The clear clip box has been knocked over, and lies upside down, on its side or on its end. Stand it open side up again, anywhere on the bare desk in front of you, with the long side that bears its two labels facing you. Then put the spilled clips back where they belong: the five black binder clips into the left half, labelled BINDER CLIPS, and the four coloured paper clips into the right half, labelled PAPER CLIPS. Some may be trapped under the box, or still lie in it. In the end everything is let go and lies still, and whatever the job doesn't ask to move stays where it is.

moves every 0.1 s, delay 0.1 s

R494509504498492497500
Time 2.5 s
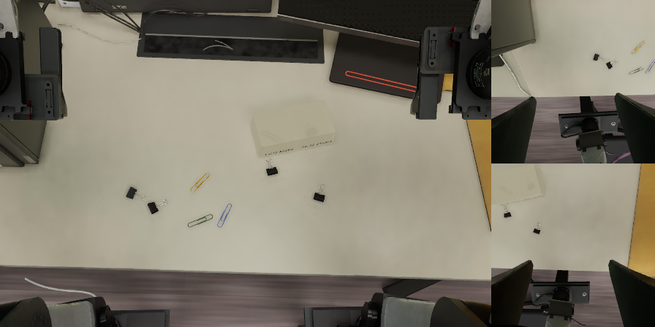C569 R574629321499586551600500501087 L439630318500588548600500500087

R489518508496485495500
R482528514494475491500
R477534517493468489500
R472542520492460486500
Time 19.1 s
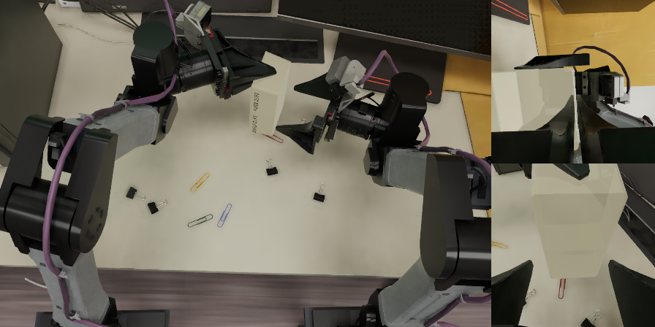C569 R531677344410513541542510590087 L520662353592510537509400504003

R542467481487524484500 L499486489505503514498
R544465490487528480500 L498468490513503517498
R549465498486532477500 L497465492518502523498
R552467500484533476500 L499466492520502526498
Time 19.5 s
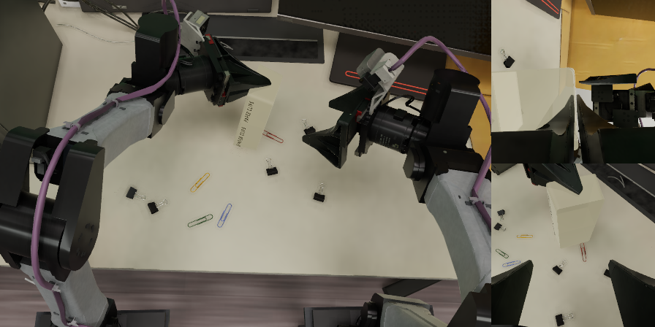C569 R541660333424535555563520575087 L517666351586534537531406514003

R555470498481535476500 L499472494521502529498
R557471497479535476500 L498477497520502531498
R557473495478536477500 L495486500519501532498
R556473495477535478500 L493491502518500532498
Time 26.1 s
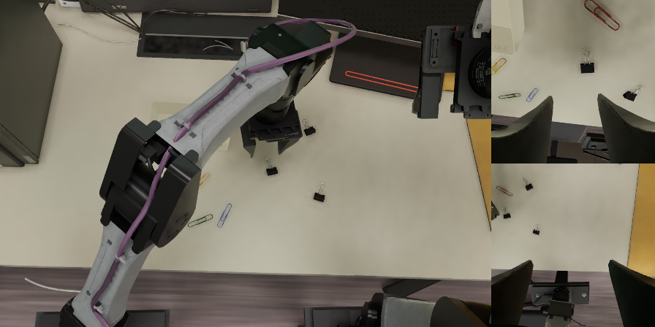C569 R575629322500586551600500501087 L521692327496600502598504520049

L511532497496496494500
L504527497497497497500
L501520498498498499500
L501511499
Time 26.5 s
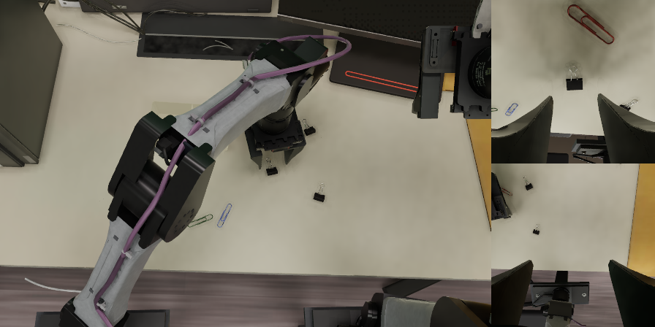C569 R575629322500586551600500501087 L522700326498600499598503522049

L501505501
L501502501
L501501501
L501501501
L501501501
L501501501
L501501501
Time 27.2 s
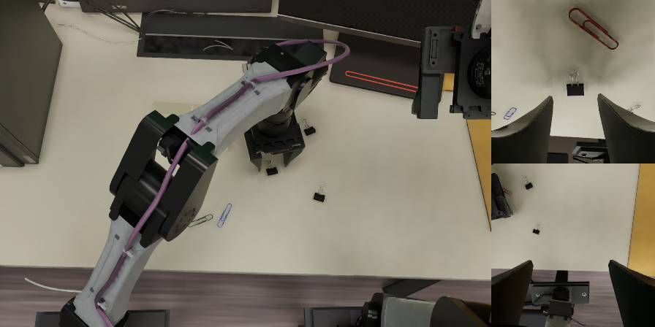C569 R575629321500586551600500501087 L522701326498600499597503522049

hold
hold
hold
hold
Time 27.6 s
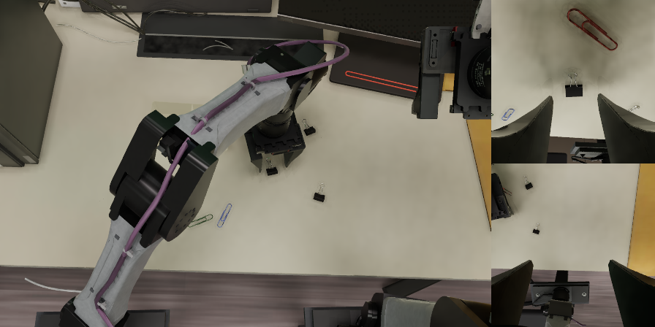C569 R575629321500586551600500501087 L523701326498600498597502523049

hold
L500499498
L500499495
L500498493500499499500
L502495494
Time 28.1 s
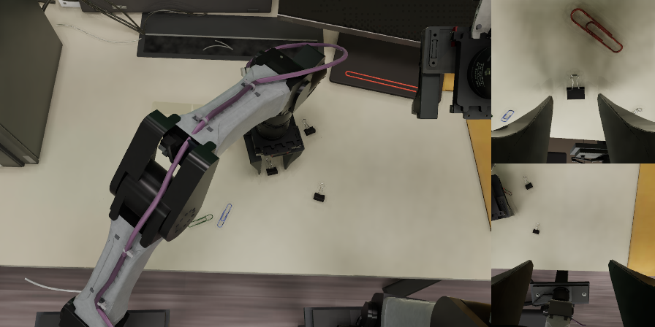C569 R575629321500586551600500501087 L522704325497600496597504524049

L503491497
L504487500503500498500
L504489501503501498500
L505492501503501498500
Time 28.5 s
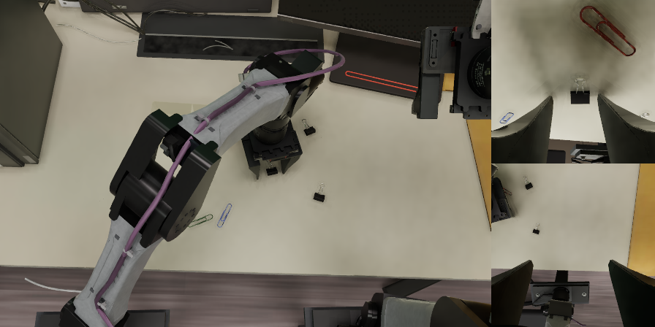C569 R575629321500586551600500501087 L522705324497600496597504525049

L500500500500500500500
hold
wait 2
L500500500500500500460
L500500500500500500460
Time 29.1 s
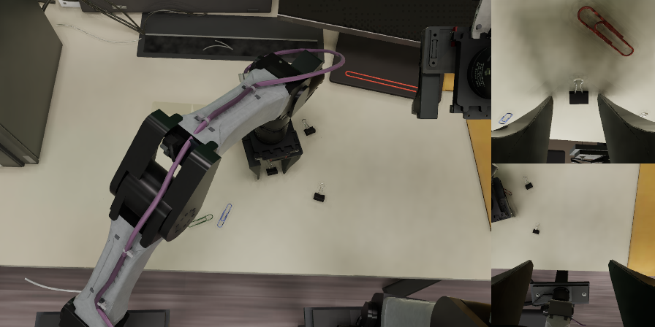C569 R575629321500586551600500501087 L522705324498600496597503525032

L500500500500500500468
L500500500500500500482
L500500500500500500482
L500500500500500500482
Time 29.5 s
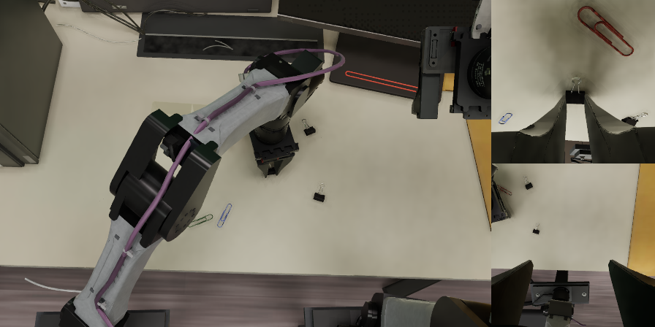C569 R575629321500586551600500501087 L522705324498600496597503525019

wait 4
L499487500500502501490
L500474500500504502490
L500456504502507501490
L504444511505510499490
L482451518505515501490
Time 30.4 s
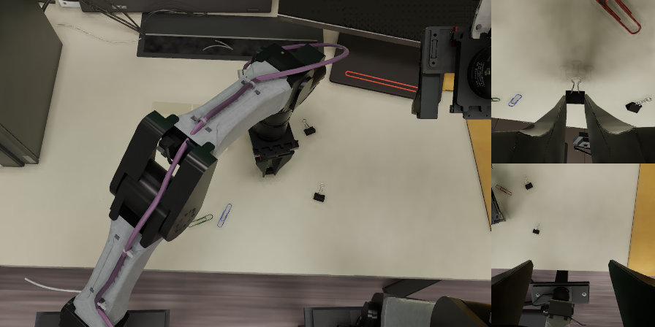C569 R575629321500586551600500501087 L520695322494599491597508522019

L461461527506520502490
L439474533505524505490
L423477541506525506490
L418476542507526506490
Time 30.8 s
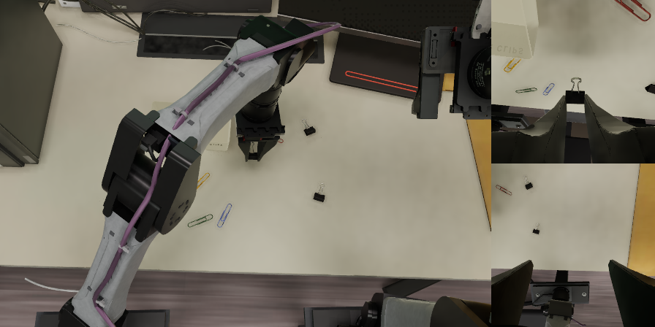C569 R575629321500586551600500501087 L506690330489599492599511505019

L418475539507528506490
L421477535507529506490
L423480532506529507490
L443500522505523506490
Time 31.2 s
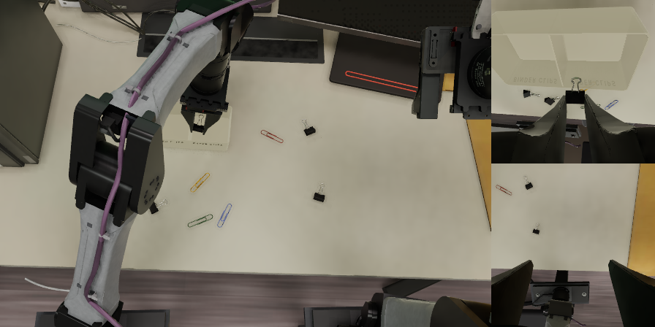C569 R575629321500586551600500501087 L482688342484599498598516484019

L462517513504517505490
L479523501502512504490
L487520495502508502490
L491510496503505502490
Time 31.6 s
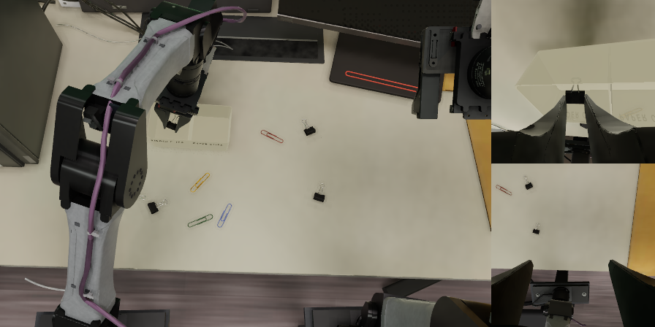C569 R575629321500586551600500501087 L474701344481598500595518473019

L492501497504504501490
L495491501505503500490
L495491501503503501490
L495491501502502501490
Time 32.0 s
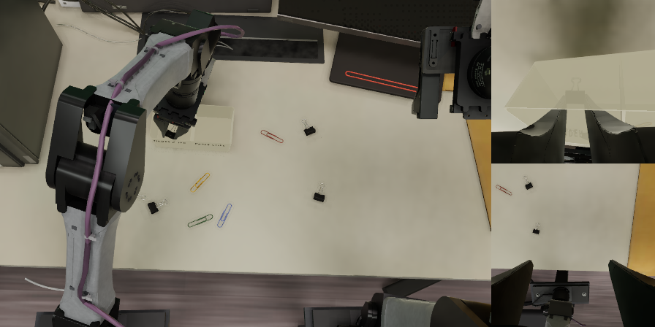C569 R575629321500586551600500501087 L473704343481598502594518472019

L495491501502502501490
L495491501502502501490
L495491501502502501490
L495491501502502501490
L495491502502502501490
L496491503
L496491503
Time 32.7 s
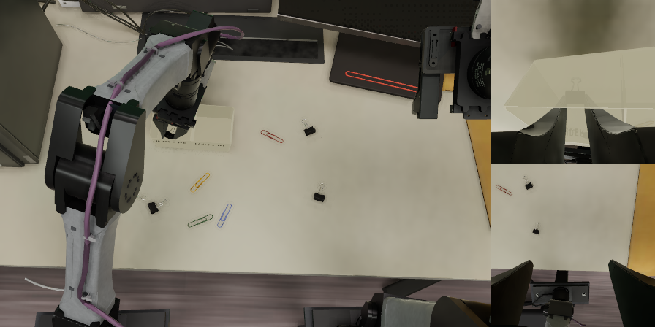C569 R575629321500586551600500501087 L473704342481598502594519470019

L497491503
L497491503
L497491504
L497491504
L497491504
L497491504
L497491504
L497491504
L498493503
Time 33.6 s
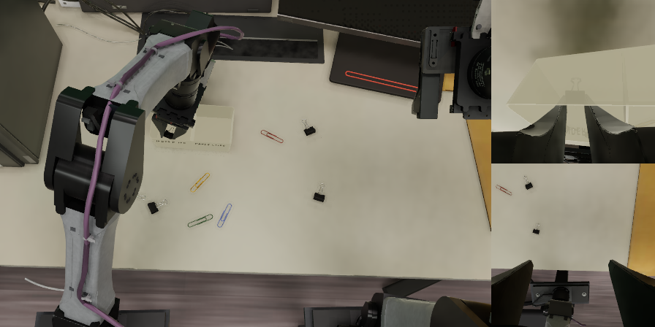C569 R575629321500586551600500501087 L472702342481598503593519470019

L499496502
L500498501
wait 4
L500498501500500500514
L500497501500500500508
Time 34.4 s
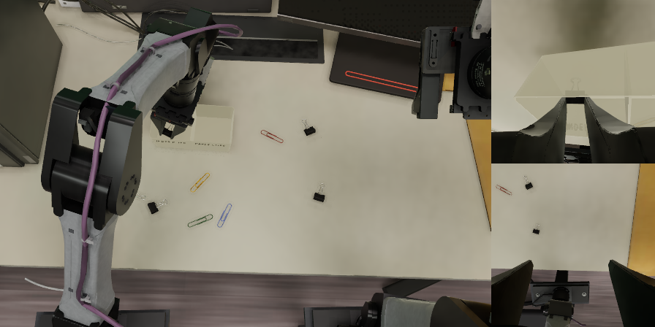C569 R575629321500586551600500501087 L472702343481598504593520470020

L502491504501500500505
L504484507
L506471511
L508462515504500499500
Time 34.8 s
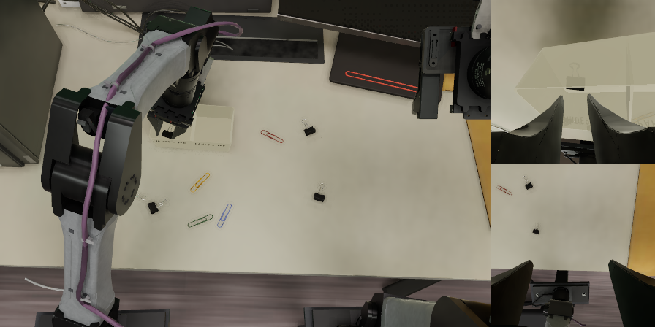C569 R575629321500586551600500501087 L472698342480598502593520470026

L510456508503502498500
L512452500503505498500
L521465477501514496500
L531477459501523494500
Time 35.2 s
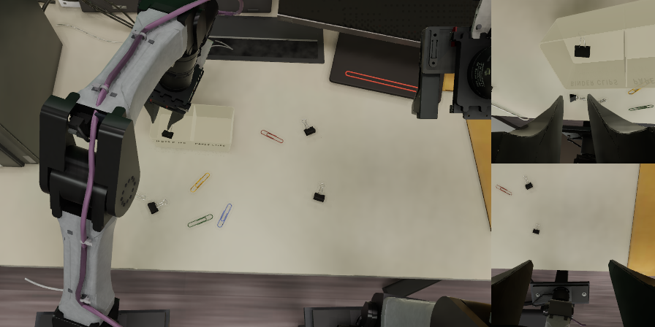C569 R575629321500586551600500501087 L472684341480598502592520467026

L539491438497531493506
L541502432494535492506
L539508429492535492507
L538508429491535492500
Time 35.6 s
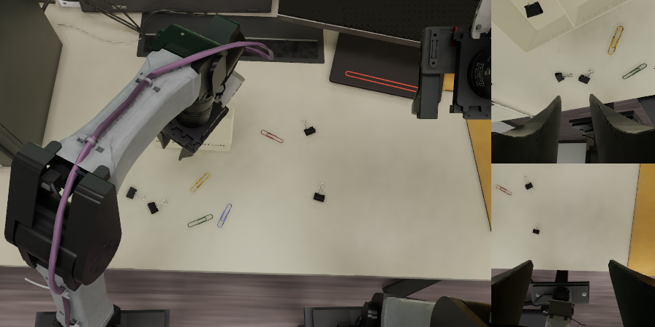C569 R575629321500586551600500501087 L482680319486599507577515438033

L534520439492533492500
L530532449492531492500
L519545467492525495500
L510551480492519496500
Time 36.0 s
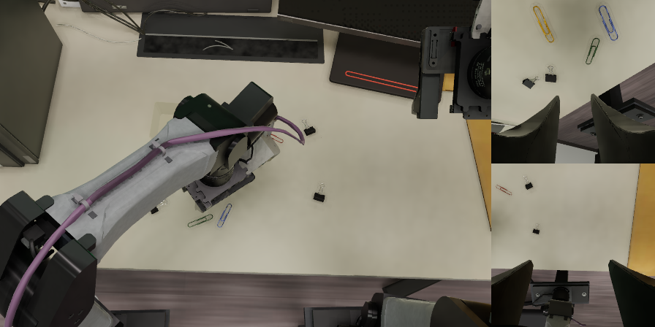C569 R575629321500586551600500501087 L490688302495600506553508416034

L505547489493514497500
L503543490492512499500
L503537491492510500500
L502533490492508501500
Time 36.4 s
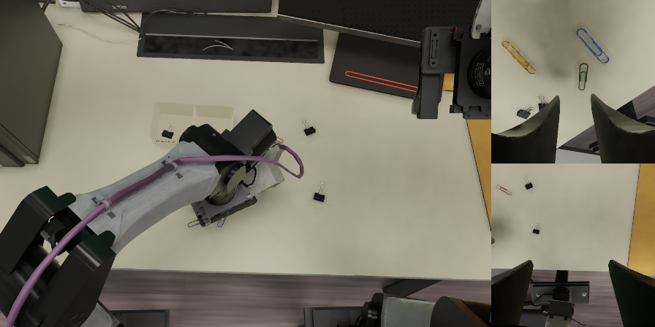C569 R575629321500586551600500501087 L490699302499600505543506410034

L502523490493506500500
L503517491493504500500
L503514491494503500500
L504513492494502500500
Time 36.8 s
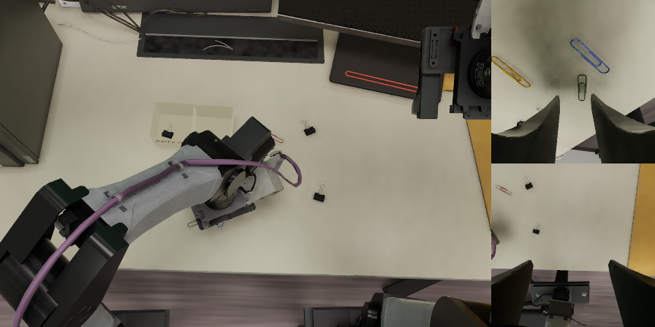C569 R575629321500586551600500501087 L490702301499600504540504408034

L503513492494501501500
L503513492494501501500
L503513492494501501500
L503512492494501500500
L503512492494501500500
L504512492494501500500
L504512492494501501500
L504512492494501501500
L503512492494501501500
L503512493495501500500
L503512493495501500500
L503512492495501500500
L503512492494501501500
L503511492494501501500
L504511492495501500500
L503511493495501500500
L503511492495501501500
L503511492495501500500
L503511493495501500500
L503511493495501501500
L503511492495501500500
L504509491495500500500
L505506489495498500500
L506504488495497500500
L507502487495496500500
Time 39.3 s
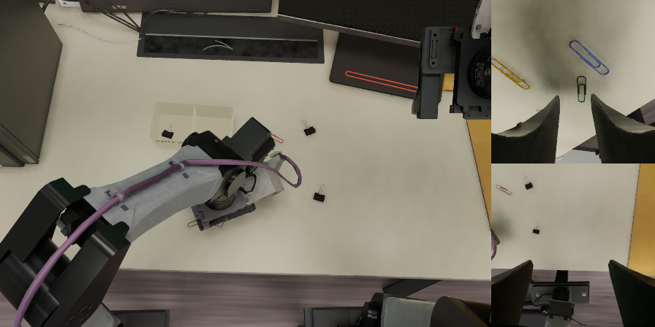C569 R575629321500586551600500501087 L490702301498600504540504409034

L508500488495496500500
L508503491496497499500
L509506494497498498500
L509508495497499498500
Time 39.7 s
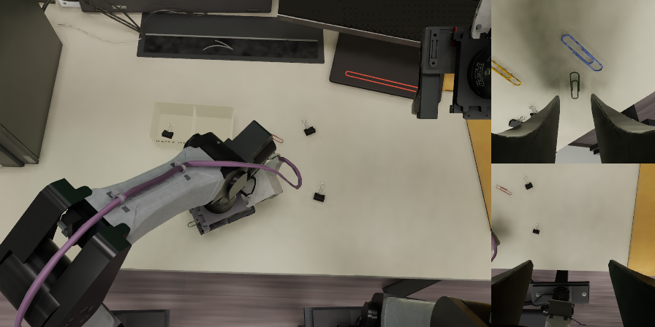C569 R575629321500586551600500501087 L489702299497600502542503409034

L508510494497499498500
L508512494497499499500
L506513492496499499500
L505515491495499500500
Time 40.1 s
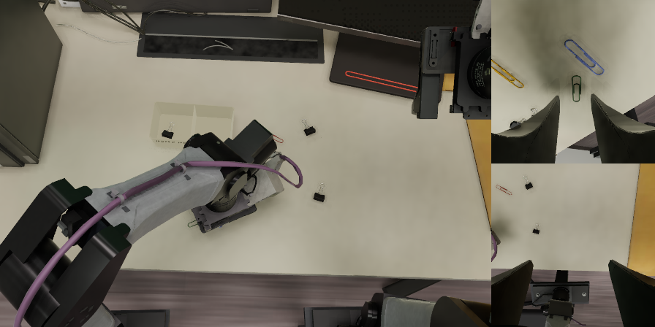C569 R575629321500586551600500501087 L490702300498600504543504410034

L504516491495500500500
L505518491495500500500
L504519490494500501500
L503520489494500501500
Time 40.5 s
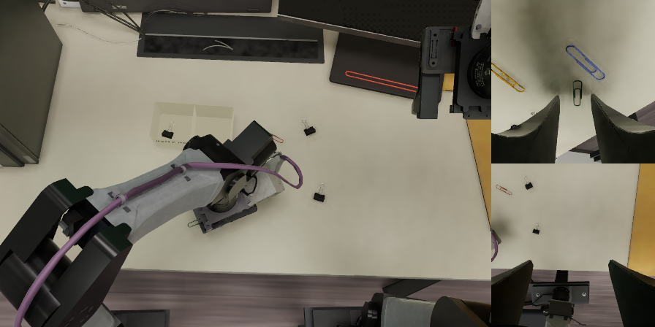C569 R575629321500586551600500501087 L491704300499600504543504410034

L503522489494500501500
L503522489494500501500
L500500500500500500500
hold
hold
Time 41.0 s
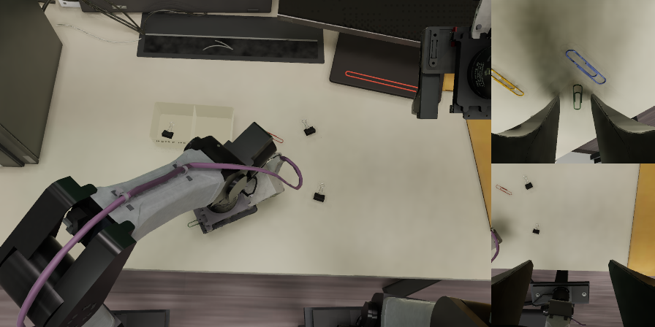C569 R575629321500586551600500501087 L491704301500600505543505410034

L502502498
L502503498499501500465
L502503498499500500465
L502503498499500500485
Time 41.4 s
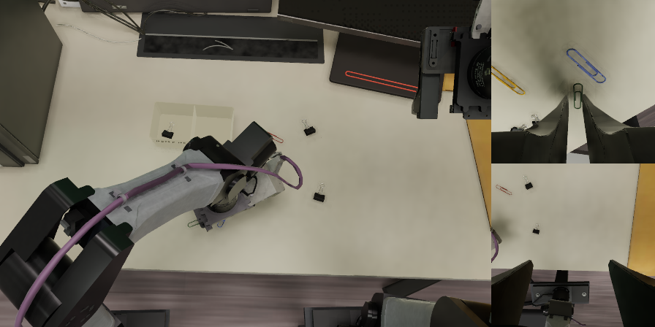C569 R575629321500586551600500501087 L491704301500600505543505410000

L502503498
L501503498
L501503499
L501503499
L501503498
L502503498
L502503498
L501503499
L501503499
L501503498
L502503498
L502503498
L501503498
L501503499
L501503499
L501503499
L501503498
L502503498
L501503499
L501503499
L501503499
L501503499
L501503499
L501503499
L500503499
L500503499
L500502499
L500503499
L499502497495500501530
L498502495492500502530
